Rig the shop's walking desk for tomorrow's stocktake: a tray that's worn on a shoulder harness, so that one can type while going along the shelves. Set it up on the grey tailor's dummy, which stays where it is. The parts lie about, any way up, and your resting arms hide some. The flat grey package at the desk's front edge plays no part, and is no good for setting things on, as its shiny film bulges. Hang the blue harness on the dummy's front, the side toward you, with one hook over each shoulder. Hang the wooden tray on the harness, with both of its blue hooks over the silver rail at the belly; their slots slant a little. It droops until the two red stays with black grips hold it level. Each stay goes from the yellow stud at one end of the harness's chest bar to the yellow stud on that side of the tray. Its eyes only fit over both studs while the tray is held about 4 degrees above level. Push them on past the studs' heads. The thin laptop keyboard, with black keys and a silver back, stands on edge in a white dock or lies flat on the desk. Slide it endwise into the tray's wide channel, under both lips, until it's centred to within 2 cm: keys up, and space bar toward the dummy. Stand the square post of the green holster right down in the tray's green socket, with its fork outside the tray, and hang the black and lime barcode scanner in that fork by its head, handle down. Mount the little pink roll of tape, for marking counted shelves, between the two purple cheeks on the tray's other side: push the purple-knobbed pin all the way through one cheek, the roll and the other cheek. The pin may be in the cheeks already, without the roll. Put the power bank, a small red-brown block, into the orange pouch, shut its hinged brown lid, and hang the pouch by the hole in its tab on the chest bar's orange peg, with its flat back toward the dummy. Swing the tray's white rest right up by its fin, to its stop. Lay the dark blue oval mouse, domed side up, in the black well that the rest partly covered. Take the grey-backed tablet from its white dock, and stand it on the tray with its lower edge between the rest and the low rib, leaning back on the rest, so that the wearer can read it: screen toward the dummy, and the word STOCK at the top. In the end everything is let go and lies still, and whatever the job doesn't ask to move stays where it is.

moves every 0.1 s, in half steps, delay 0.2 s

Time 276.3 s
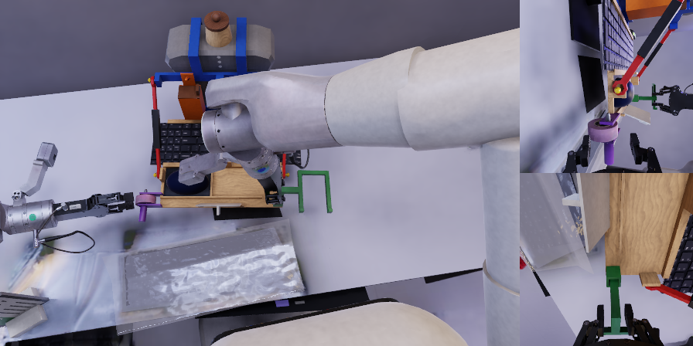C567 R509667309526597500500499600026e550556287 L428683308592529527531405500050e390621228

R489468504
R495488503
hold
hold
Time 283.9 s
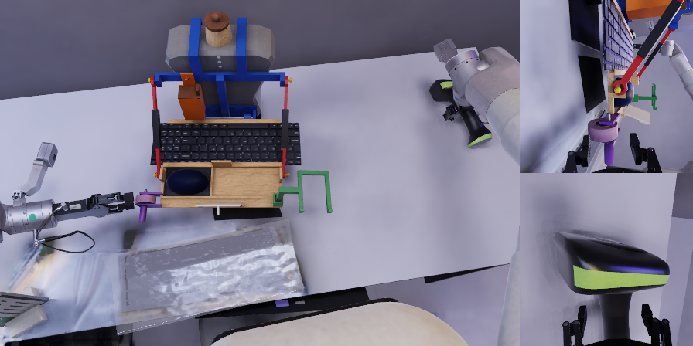C567 R637704378548585522583448518063e598608296 L428683308592529527531405500050e390621228

R502500498498500500460
R502500498500500500460e505508495
R502500498500500498460e507506495
R500488498
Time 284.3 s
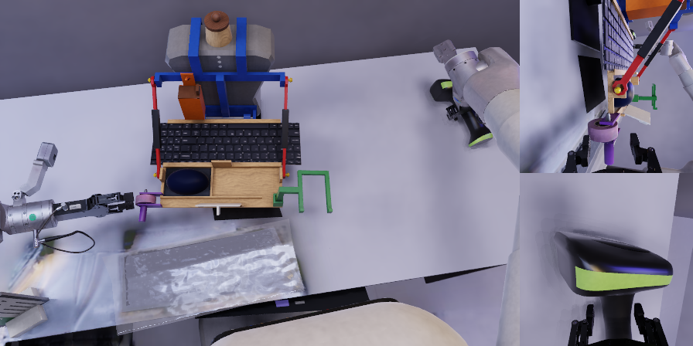C567 R637704378549585522583448519050e598609296 L428683308592529527531405500050e390621228

R500472498
R502460502
R501460504
R501474504
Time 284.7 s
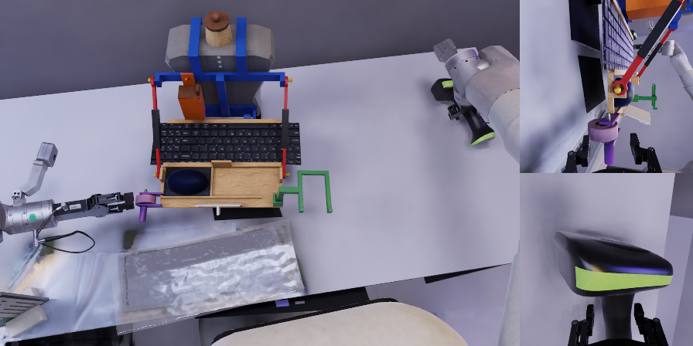C567 R637702377549584521583447519050e600608295 L428683308592529527531405500050e390621228

R502488502
R502496500
R502496500
R502496502
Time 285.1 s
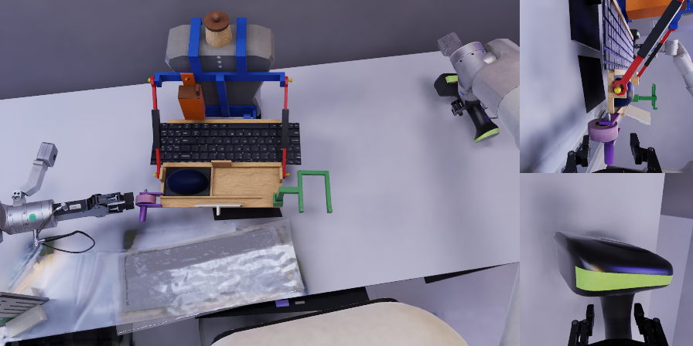C567 R637698378549584522583447518050e602605294 L428683308592529527531405500050e390621228

R502496502
R504496501
R504496501
R502496500
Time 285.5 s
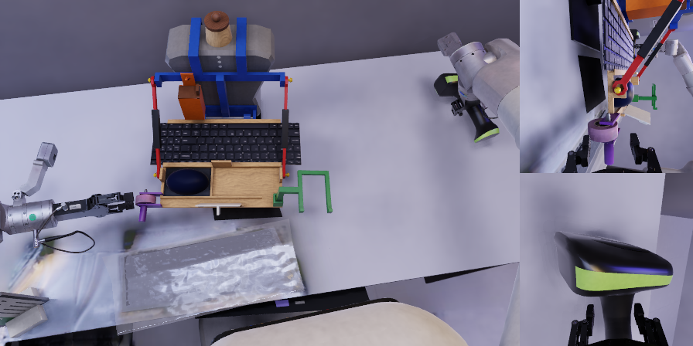C567 R637698378549585522583447518050e602605294 L428683308592529527531405500050e390621228

R502496500
hold
hold
hold
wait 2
